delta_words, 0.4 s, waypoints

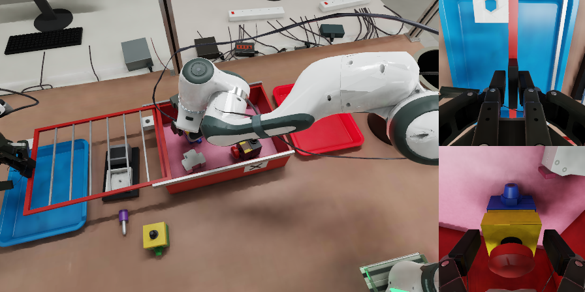R -107 728 482, -15 96 22, -82 0 -57, 82. L -580 640 291, 0 100 0, 97 0 25, 17. Camera 790, -1 88 48, 100 1 0

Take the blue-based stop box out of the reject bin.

R right 2 near 2 tipaway 0 close 40 L away 1 tipaway 0 close 1
